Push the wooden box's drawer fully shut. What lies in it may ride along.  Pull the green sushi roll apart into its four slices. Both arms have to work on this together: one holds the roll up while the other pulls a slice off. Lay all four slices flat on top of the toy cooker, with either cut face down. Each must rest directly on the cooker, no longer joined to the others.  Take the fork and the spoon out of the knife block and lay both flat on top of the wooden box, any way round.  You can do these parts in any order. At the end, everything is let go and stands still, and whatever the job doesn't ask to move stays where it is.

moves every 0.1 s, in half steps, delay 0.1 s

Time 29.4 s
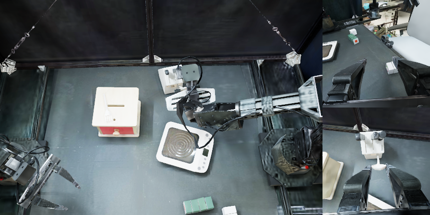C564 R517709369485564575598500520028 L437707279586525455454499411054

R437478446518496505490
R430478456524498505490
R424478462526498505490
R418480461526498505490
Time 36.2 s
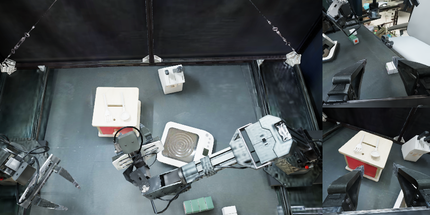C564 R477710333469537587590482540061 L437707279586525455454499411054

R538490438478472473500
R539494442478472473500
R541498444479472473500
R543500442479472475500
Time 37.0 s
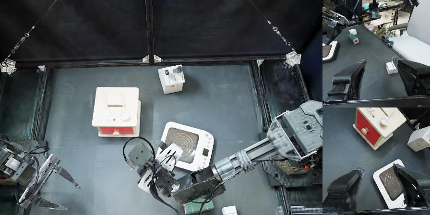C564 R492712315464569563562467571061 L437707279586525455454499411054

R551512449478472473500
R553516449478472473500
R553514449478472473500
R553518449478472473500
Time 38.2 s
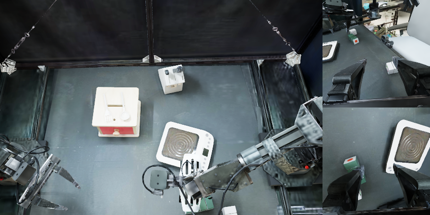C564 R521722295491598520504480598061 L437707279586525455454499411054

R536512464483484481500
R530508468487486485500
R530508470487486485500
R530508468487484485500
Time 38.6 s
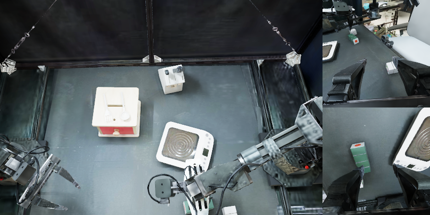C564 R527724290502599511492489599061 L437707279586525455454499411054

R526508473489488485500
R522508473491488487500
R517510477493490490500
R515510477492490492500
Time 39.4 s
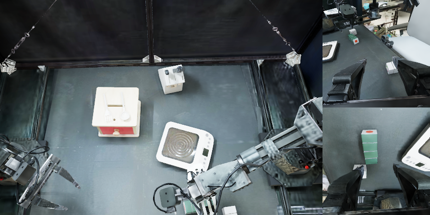C564 R533725285513599503481499598061 L437707279586525455454499411054

R505506484
R503506486
R503506488
R503506488
R503508488
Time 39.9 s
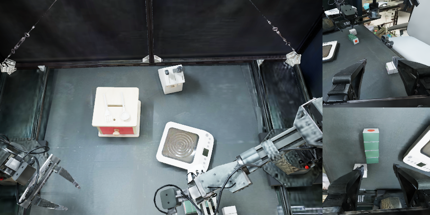C564 R534725284513599503480500598061 L437707279586525455454499411054

R501506490
R500504494
hold
hold
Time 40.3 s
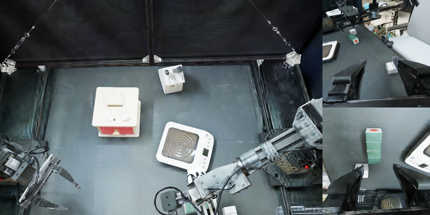C564 R534726283514599502479501598061 L437707279586525455454499411054

hold
R498514494500502500500
R497530490500504500500
R499544490500506500500
R499548490500508500500
R502548494502506498500
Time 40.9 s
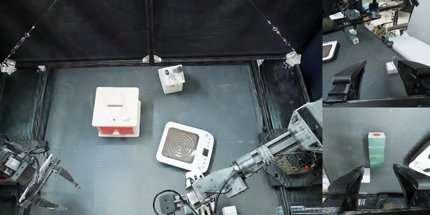C564 R533731281513599501480501598061 L437707279586525455454499411054

R502546498
R504540500
R506536502
R506522504
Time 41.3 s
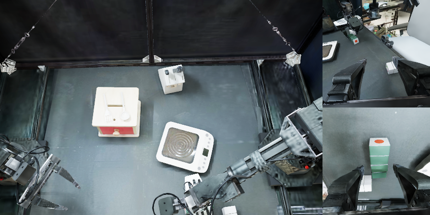C564 R533738280514599502481501598061 L437707279586525455454499411054

R506512504
R506506504
R506504504
R506502504
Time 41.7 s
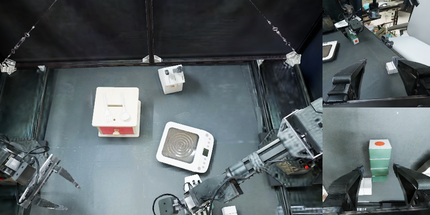C564 R533740280514599502481501598061 L437707279586525455454499411054

R504502504
R504502504500502500483
R504500502500502500483
R500500502500502500489
hold
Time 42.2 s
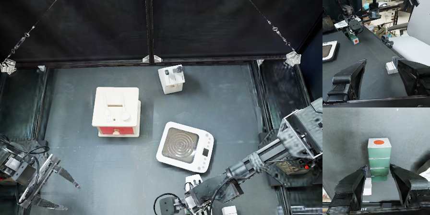C564 R534741281515599502482501598046 L437707279586525455454499411054

hold
hold
hold
R498498500500500502460
R498498500500500502460
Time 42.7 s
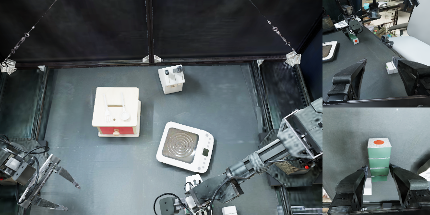C564 R534741281514599502482501598041 L437707279586525455454499411054

R500498500500500500463
R500496500500500500463
R498496500500500500463
R498476500
R500456500
R494436502499498510490
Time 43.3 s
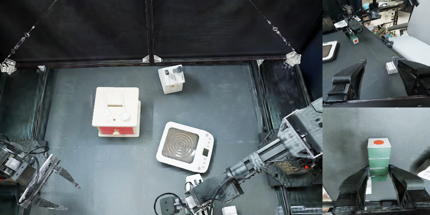C564 R534739281516599502483500598037 L437707279586525455454499411054

R488428505497496520490
R483442513498490532490
R487462521500488538490
R489478523500484542490
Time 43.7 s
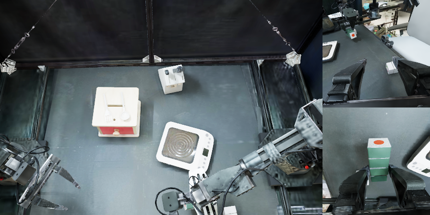C564 R532729283503600502480499598037 L437707279586525455454499411054

R489482523500482544490
R489486525500482544490
R487486525498482544490
R485486525498482544490 L521504511500492498500
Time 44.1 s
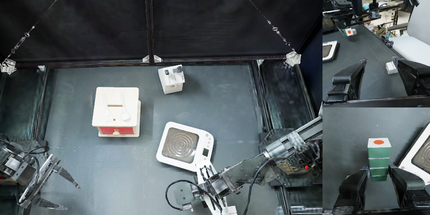C564 R530726288476597501472493596037 L437707279586525455454499411054

R484488531498482542490 L541508524500482498500
R486490533498484540490 L562512540500472496500
R486492535496488536490 L572510544498468494500
R488496527496490528490 L564506540498472494500
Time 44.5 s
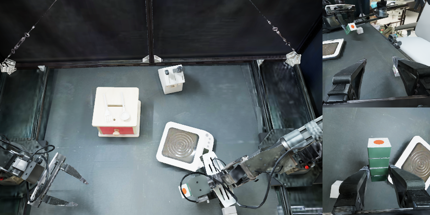C564 R528724293453588495464486592037 L444710283590525465464500407054

R488496527497490526490 L566502540498472494500
R488496531496490528490 L570506542500470494500
R488496531496490528490 L570506544500470494500
R488496533495490526490 L570506544500468494500
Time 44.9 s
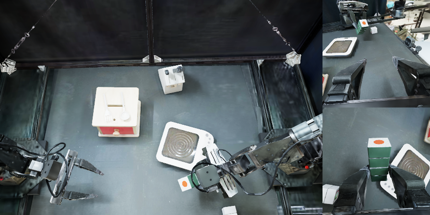C564 R526722298438578489461482590037 L455712289595524481480500402054

R488496533495490526490 L571508548500468494500
R488498535495492524490 L570506544500470492500
R490498535493492524490 L569506548500468492500
R490500535491492522490 L571508548500466494500
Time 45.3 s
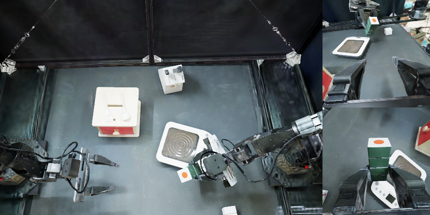C564 R524720303427566483460478589037 L468715296598522499498501400054

R490502535491492518490 L567504548498468494500
R492504534491492516490 L567506548498468494500
R492508534489492513490 L569504550500468492500
R494510534487492511490 L568502546500468492500
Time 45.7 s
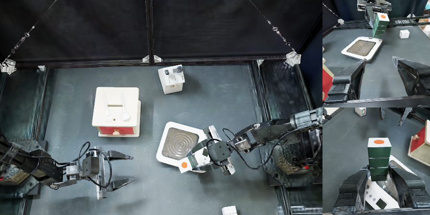C564 R522718310420555477459477588037 L480719303596520517517502402054

R494510536483494511490 L568502546500468492500
R494510536481494509490 L570502546500468492500
R494508534479494509490 L567500548498468492500
R492506534477492511490 L565498548498470492500
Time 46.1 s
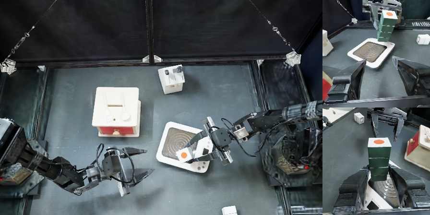C564 R520718316416545469457480588037 L492722310592518535535502406054

R490504533475490511490 L560498543498472492500
R488500533477490511490 L552494537498476492500
R491502526482494507490 L536488528498482494500
R493502526480492507490 L529484522500486494500
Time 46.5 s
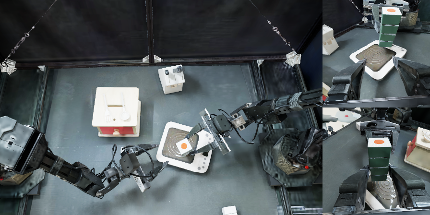C564 R519717321416536460453488587037 L502725317586516549549501413054

R491502526477490509490 L527484520500486494500
R492502530477492509490 L525484517498488494500
R493502526482494507490 L519482515498490494500
R495504520482492505490 L513480511498494494500
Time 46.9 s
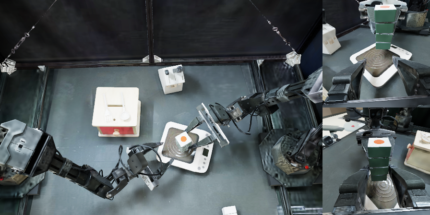C564 R518717325416526452449494586037 L506726319582515555555501417054

R495502518484492507490 L508478508
R495502520484492507490 L504476506
R495502520484492507490 L504476506
R497502518486494505490 L504476504
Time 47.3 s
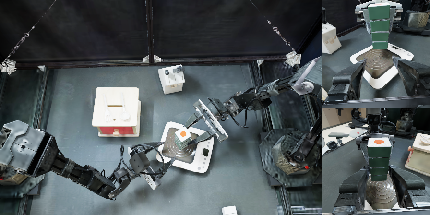C564 R517716327418518445444499583037 L507727320581515556557501418054

R497504512490496503490 L504476506
R498504508494500502490 L504478504
R500504504 L504478502
R500504504 L502482500
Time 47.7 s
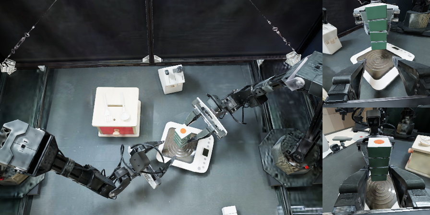C564 R517716329419514442442501581037 L507726320581515556557500418054

R500504504 L502488500
R500504504 L502492498
R498502504
R500502504
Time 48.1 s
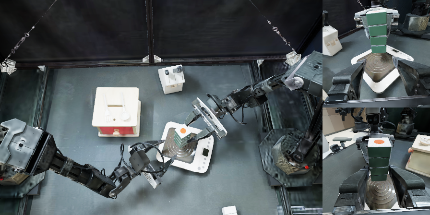C564 R517716329419514443442502582037 L508724320581514557557500418054

hold
hold
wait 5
L511498511496502500500
L525494519494504498500
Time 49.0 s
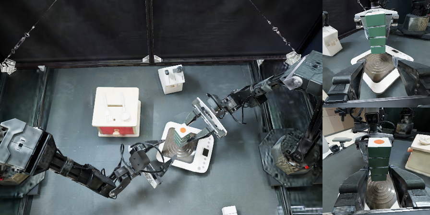C564 R517717329419513443443502582037 L508724320582514556557499418054

L532492528494504496500
L534494530494502496500
L533498522
L529504518
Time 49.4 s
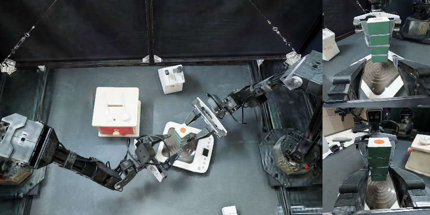C564 R517717329419513443443502582037 L513721325583513555556496417054

L517514511
L508516504
L502518500500500502491
L500518498500500502491
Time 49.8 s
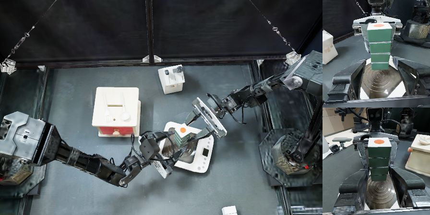C564 R517717329419513443443502582037 L516720327583513554555494417052

L500518498500500504494
L500516500
L500512498
L500508498
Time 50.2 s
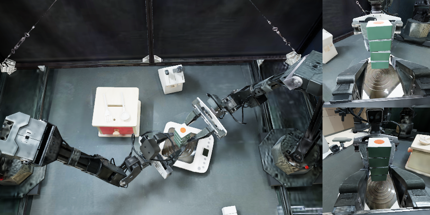C564 R517717329419513443443502582037 L516722327583513555556495417045

L500504498500502500487
L500502498500502500487
L500502500500500500493
L500500500500500500495
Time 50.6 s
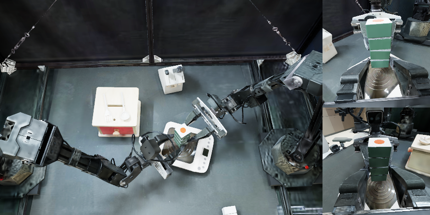C564 R517717329419513443443502582037 L516722327583514554555495417037

L498504500500500500495
hold
L498512500500500500506
L500524498
L500532496
L498536496
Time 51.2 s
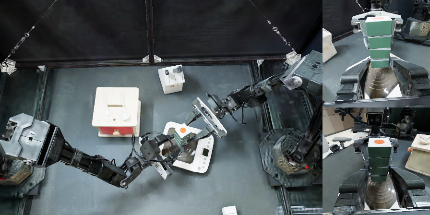C564 R517717329419514443443502582037 L516725327583513554555495417037

L501520484498500506500
L504512470497500512500
L504504464497500512500
L504498466495500510500
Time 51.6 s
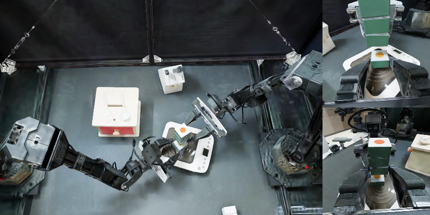C564 R517717329419513443443502582037 L516730324582519555556497417037

L503494480
L503488486498498502500
L505484484498498502500
L505486480498500504500
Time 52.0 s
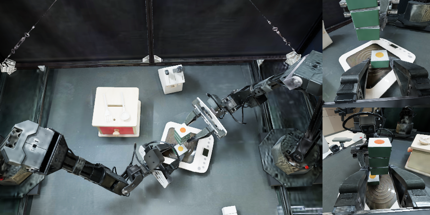C564 R517717329419513443443502582037 L516732321580524555557499418037

L505484478498500504500
L505482478498500504500
L505478484
L507476490
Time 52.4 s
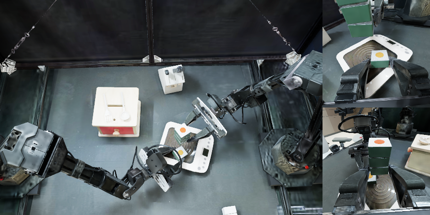C564 R517717329419513443443502582037 L516733318578529555557502418037

L506474496
L506474496
L506474496
L506476496
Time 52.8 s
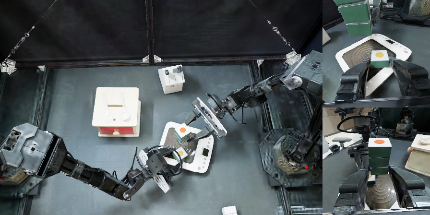C564 R517717329419513443443502582037 L516733318578529555557501418037

L504480496
L502488496
L500492498
hold
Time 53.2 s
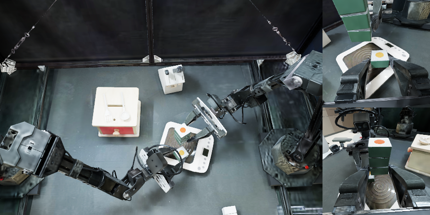C564 R517717329419513443443502582037 L516731317579528555557500418037

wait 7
L502508500
L502514502
L504518502
L504528502
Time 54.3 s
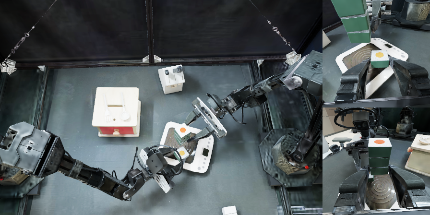C564 R517717329419513443443502582037 L517730317579527555557500418037

L502530504
L500524504
L498520504
L498520504
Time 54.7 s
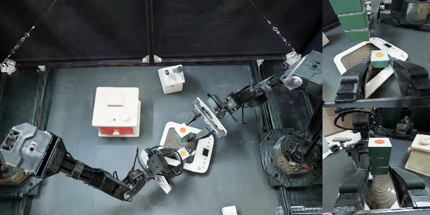C564 R517717329419513443443502582037 L517731317580527554557500418037

L500518504500498502514
L498520504500498502513
L498514504500498502509
L498508502
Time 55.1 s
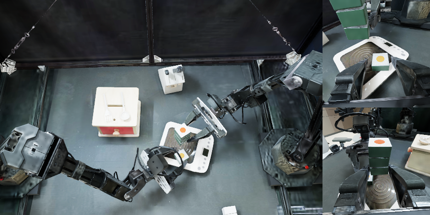C564 R517717329419513443443502582037 L517732317579527555557500418049

L500506502
L500504500
L488496493
L477488487
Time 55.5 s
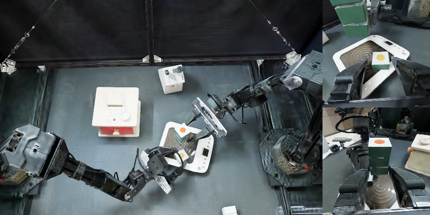C564 R517717329419513443443502582037 L517733317579527555557500418049

L467476484500502498500
L467458484502502494500
L472432504505500490500
L473416519509500486500
